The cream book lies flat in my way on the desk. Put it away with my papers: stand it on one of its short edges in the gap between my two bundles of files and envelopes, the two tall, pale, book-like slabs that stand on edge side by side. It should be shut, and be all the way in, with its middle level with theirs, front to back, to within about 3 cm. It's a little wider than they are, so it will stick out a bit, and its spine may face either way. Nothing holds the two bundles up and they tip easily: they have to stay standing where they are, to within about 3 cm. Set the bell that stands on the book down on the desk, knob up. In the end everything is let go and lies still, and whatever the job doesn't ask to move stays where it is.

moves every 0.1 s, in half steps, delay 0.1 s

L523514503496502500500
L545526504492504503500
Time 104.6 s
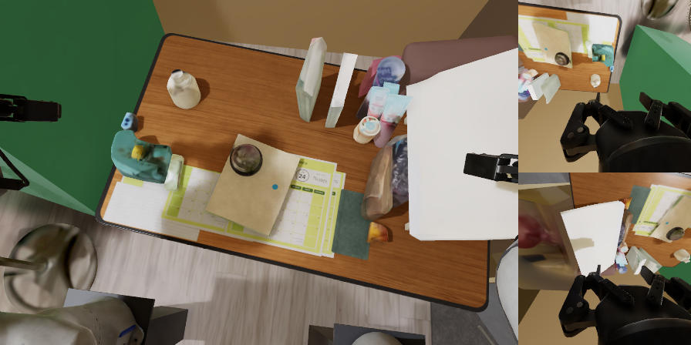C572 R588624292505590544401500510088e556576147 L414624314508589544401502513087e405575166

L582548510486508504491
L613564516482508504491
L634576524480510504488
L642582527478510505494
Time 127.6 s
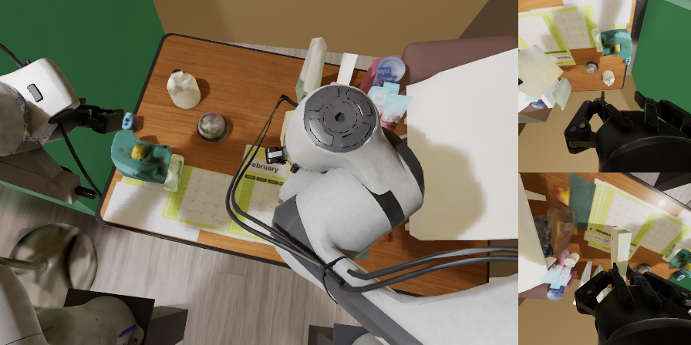C572 R521663310502597524400502500021e570549201 L432641323517584551405500531070e341602202

R527506537491570491490
R529508541491566491490
R531510542491550491490
R529512541491534491490
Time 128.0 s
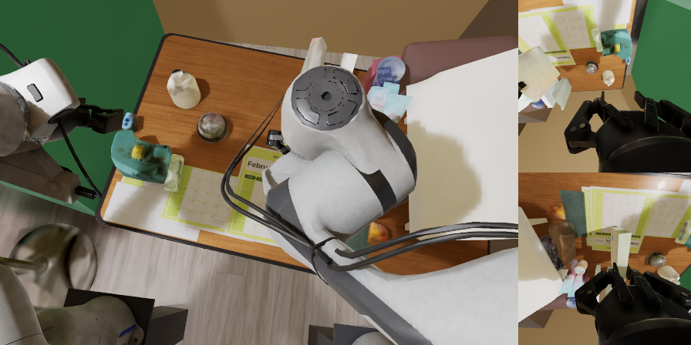C572 R522663314506597522403501522021e567549204 L432641323517584551405500531070e341602202

R526510531493524491490
R521508520493518489490
R516506512493516491490
R515506508493514491490
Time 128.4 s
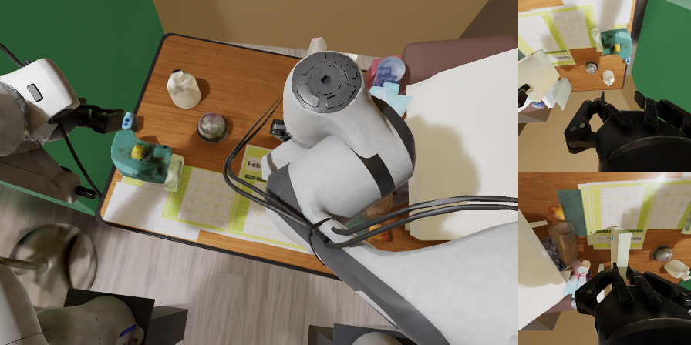C572 R524664317507597521403501526021e565549207 L432641323517584551405500531070e341602202

R515506508493514491490
R515506508493514491490
R513506506493512491490
R510506503493510493490
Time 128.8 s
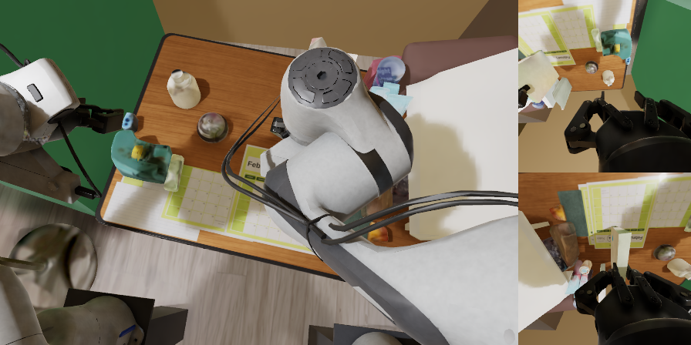C572 R525664318510597520405504530021e564549208 L432641323517584551405500531070e341602202

R506506501496506497490
R504504500
hold
R501498496
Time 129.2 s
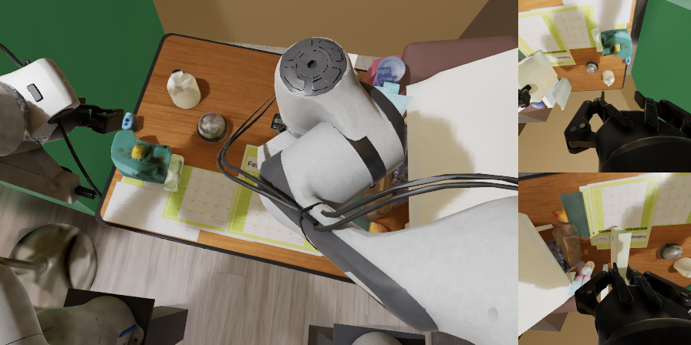C572 R525665318513598517406506533021e563549210 L432641323517584551405500531070e341602202

R501496494
R500496496
R500496496
R500496496
R500496496
R500496496
R501496496
R501498496
R501500494
R501502494
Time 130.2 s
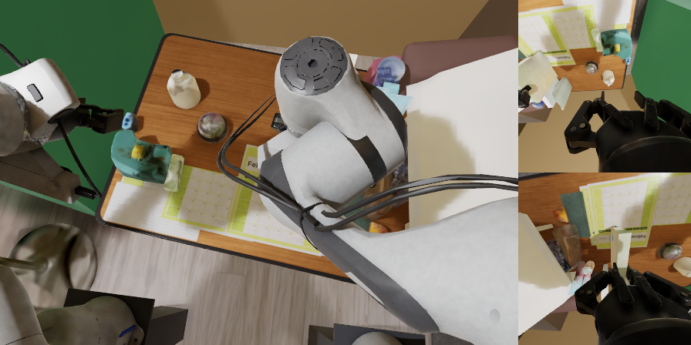C572 R525664319512598518406506533021e563549210 L432641323517584551405500531070e341602202

R501504494
R500504496
R500502496
hold
